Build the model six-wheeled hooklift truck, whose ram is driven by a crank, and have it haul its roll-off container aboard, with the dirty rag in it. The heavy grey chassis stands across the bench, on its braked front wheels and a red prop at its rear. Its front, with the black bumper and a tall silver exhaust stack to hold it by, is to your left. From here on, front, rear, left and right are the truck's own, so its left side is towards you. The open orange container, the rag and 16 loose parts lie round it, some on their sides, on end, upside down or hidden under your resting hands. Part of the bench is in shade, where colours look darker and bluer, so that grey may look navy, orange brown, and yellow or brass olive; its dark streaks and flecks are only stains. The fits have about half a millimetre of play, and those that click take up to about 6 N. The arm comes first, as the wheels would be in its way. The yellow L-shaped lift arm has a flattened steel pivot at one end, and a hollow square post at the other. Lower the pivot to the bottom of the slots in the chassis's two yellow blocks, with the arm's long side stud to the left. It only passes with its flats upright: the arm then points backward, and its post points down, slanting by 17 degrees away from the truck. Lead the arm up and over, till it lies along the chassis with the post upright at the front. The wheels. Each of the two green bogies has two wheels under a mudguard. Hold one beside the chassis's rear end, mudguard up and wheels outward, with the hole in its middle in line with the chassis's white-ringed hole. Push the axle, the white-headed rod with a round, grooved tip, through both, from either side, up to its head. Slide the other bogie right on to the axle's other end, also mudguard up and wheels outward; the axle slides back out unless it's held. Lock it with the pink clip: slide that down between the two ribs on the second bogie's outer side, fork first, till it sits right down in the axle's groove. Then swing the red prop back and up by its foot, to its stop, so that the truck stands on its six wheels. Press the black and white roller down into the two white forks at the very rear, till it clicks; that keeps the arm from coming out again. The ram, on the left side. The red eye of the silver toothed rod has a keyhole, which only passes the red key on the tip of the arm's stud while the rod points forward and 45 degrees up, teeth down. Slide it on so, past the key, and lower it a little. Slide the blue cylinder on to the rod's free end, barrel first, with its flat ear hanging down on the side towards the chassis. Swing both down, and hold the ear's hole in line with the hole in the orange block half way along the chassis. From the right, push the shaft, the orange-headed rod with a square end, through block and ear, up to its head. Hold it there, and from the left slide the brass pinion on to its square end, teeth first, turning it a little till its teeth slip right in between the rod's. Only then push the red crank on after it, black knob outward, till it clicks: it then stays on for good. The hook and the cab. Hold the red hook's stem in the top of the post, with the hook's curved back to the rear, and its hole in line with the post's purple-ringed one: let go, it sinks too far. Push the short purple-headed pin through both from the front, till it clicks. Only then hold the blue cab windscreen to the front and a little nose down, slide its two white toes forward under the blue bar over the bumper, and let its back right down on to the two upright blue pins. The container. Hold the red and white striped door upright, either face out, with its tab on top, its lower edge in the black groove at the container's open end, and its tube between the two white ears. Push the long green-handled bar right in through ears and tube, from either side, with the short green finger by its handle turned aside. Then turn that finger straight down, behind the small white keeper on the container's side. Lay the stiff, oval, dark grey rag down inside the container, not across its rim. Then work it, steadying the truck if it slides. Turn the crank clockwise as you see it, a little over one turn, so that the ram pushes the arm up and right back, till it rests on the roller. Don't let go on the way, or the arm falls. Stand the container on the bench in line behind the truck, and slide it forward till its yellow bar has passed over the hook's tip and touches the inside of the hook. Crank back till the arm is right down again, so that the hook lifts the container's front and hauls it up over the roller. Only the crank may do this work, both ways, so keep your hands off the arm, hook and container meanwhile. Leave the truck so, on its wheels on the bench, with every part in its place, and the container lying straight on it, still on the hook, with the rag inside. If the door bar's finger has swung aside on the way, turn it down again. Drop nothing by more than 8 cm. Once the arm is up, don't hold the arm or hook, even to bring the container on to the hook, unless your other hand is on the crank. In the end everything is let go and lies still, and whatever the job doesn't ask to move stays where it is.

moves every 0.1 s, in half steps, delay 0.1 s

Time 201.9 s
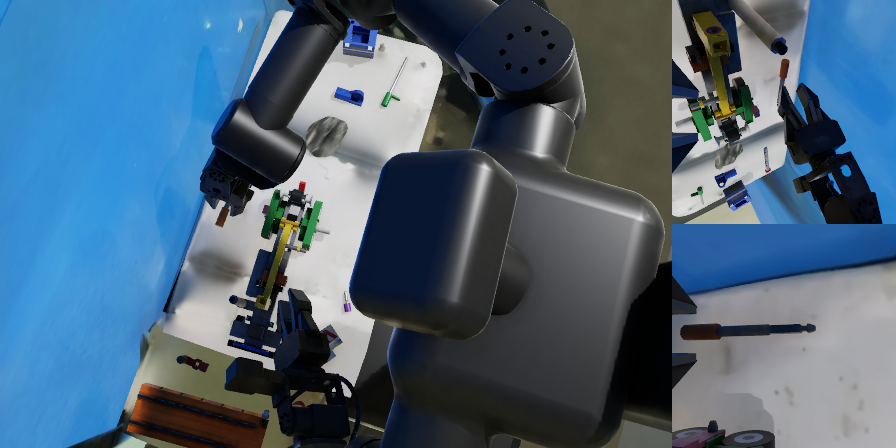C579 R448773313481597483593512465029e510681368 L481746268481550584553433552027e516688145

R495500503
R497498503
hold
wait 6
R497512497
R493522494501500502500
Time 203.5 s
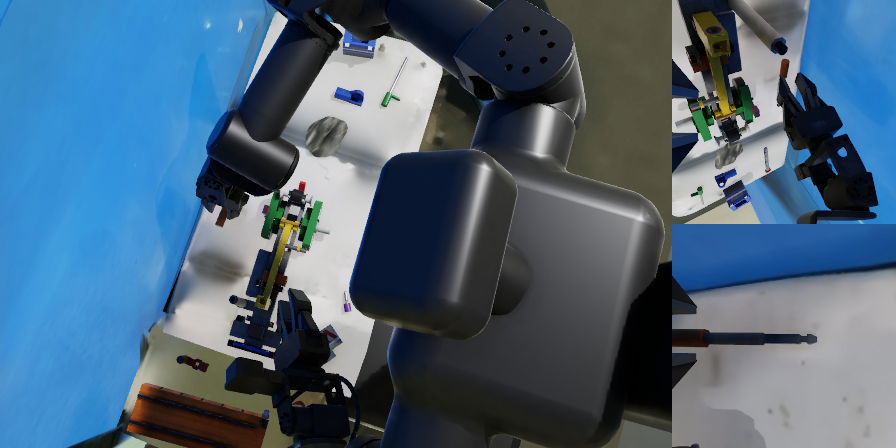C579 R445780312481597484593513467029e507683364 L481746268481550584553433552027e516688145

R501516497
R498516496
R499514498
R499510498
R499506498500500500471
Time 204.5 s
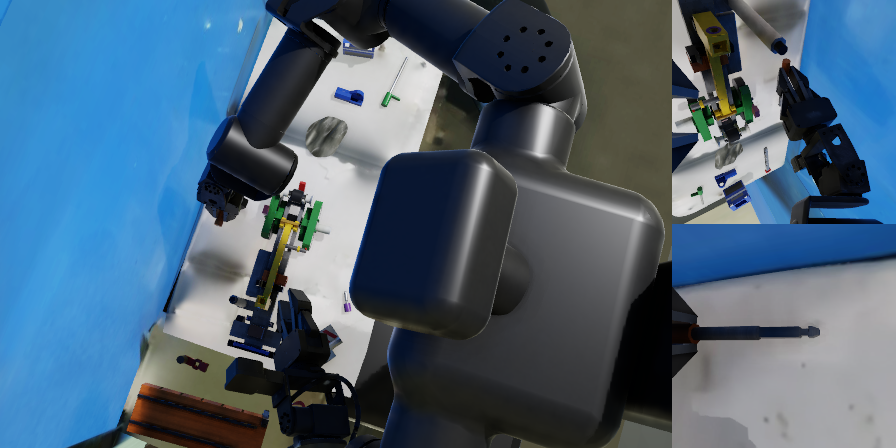C579 R445782311481597484593513467015e507684363 L481746268481550584553433552027e516688145

R504494498
R507484497
R511458495
R510434493
R502454495
R497484497
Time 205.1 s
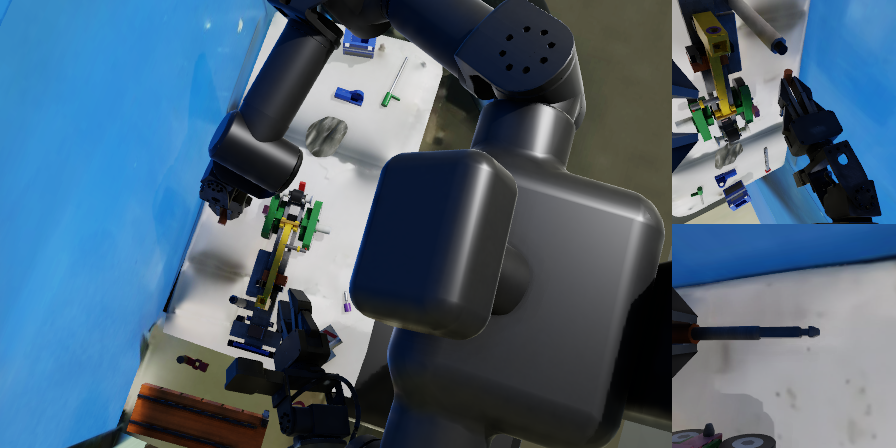C579 R447774310481597484593512467015e508682365 L481746268481550584553433552027e516688145

hold
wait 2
R505484506
R513472514
R519456522493506499490
R524444524485514496490
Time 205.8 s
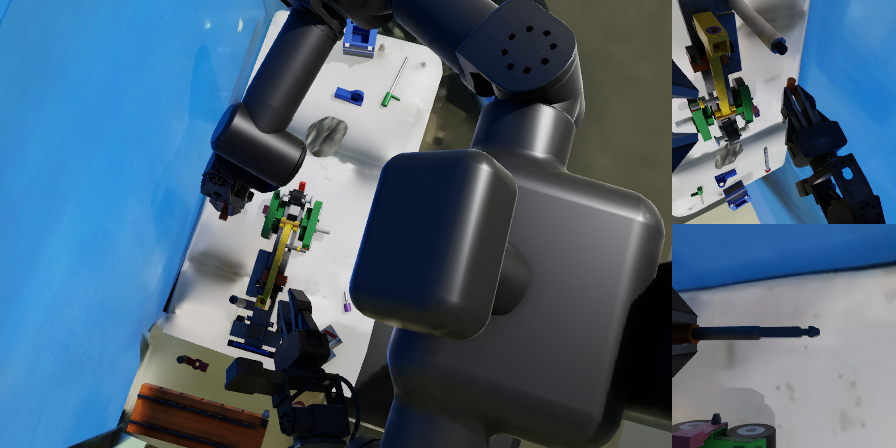C579 R450769312482597482593511465015e512679370 L481746268481550584553433552027e516688145

R526432528472530487490
R528426527459540482490
R523422527457546483490
R523418520458548480490
R500440485460550481490
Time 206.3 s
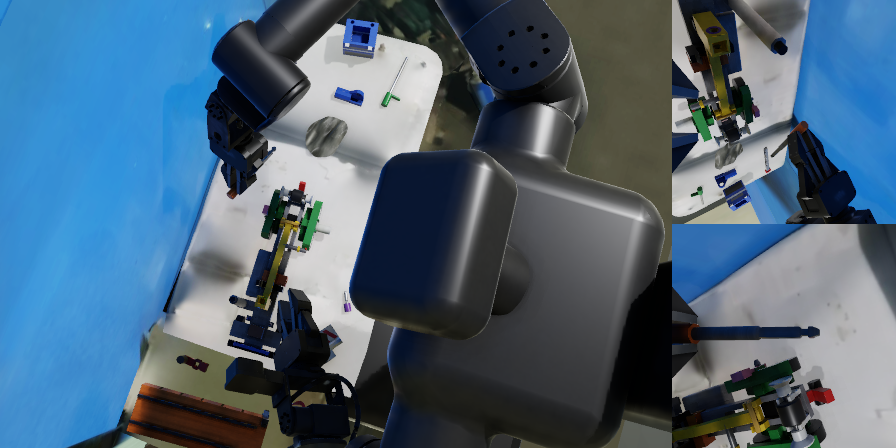C579 R458748317486587453571476434015e525679379 L481746268481550584553433552027e516688145

R475466461462552480490
R469508442460550476490
R460540446463552477490
R465558443464552475490
R469562446463552473490
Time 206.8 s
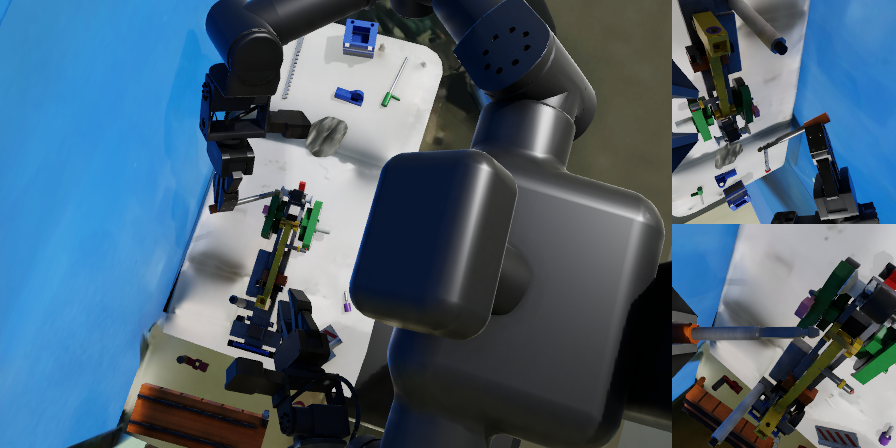C579 R449752303474571435527440424015e528690373 L481746268481550584553433552027e516688145

R469566448467552471490
R471570452471554470490
R475566454476548471490
R480564461484540474490
R482550466491520486490
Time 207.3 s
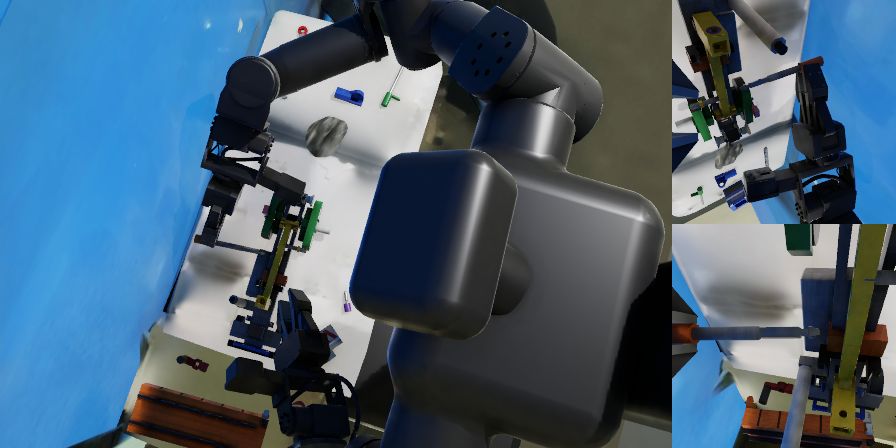C579 R441768292462565434482425436015e529703362 L481746268481550584553433552027e516688145

R487540471496504495490
R488528484
R491518489
R494508496
R497502497
